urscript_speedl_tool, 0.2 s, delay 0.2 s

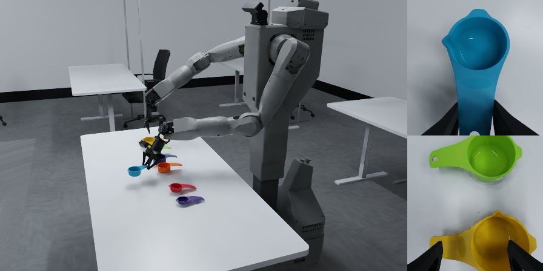R -301 770 2181, 13 87 -47, -96 -1 -28, 66. L -290 801 1738, -46 76 -46, -71 -1 70, 33. Base. Camera 873, 0 34 94, 100 0 0

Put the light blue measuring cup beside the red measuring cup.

speedl(in_tool([0.000, 0.000, 0.000, 0.00, 0.00, 0.00]), a=5) # right
rq_move(67) # right
speedl(in_tool([0.000, 0.002, -0.002, -0.01, -0.01, 0.00]), a=5) # left
rq_move(192) # left
set_base([0.000, 0.000, 0.00])
